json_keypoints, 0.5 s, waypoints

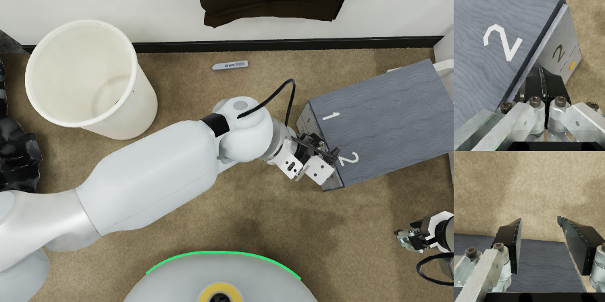R 273 -328 189, -1 0 -100, -42 91 0, 40. L 413 -174 177, -4 -64 -77, -73 55 -42, 0. Camera 306 1 860, 19 8 -98, 3 -100 -7
{"right": {"points": [273.7, -328.1, 308.6, 285.6, -355.1, 188.5, 260.5, -300.9, 188.7]}, "left": {"points": [417.7, -97.2, 268.6, 405.5, -168.5, 172.4, 420.1, -179.5, 180.7]}}

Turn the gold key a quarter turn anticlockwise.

{"right": {"points": [273.7, -328.1, 308.5, 285.5, -355.0, 188.4, 260.5, -301.1, 188.6]}, "left": {"points": [400.1, -67.0, 282.3, 396.5, -143.9, 189.7, 412.8, -152.0, 198.0]}}
